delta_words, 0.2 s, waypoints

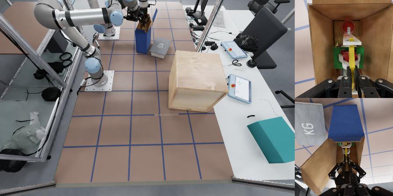R -69 581 1101, 15 77 63, -97 0 23, 0. L -24 736 1244, 1 100 -1, 97 -2 -24, 8. Camera 993, 2 87 49, 100 -2 0

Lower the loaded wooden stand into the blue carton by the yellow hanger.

R right 0 tipaway 0 L down 6 tipaway 0 close 8
